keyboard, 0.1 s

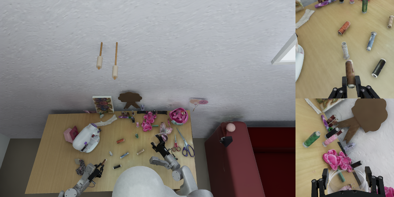R 39 1195 338, -55 19 81, 41 -78 47, 66. L -308 1235 187, 42 56 71, 85 3 -53, 15. Camera 1314, -1 88 48, 100 1 0

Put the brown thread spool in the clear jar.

R> x22 L> d15 r11 w8 k2 e1 j1 x15
